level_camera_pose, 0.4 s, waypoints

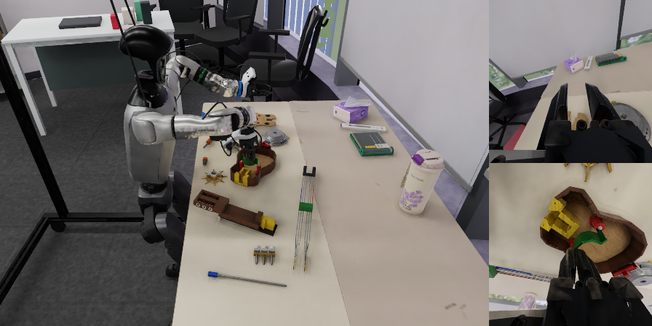R 23 699 975, 15 99 -7, -18 9 98, 4. L 94 591 1299, 97 14 21, 17 29 -94, 27. Camera 768, 0 59 81, 100 0 0
R506675494515599493482509598004 L524648575597514521517529406027

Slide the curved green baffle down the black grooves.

R506675493515599493482509598000 L524648575597514522517529406028
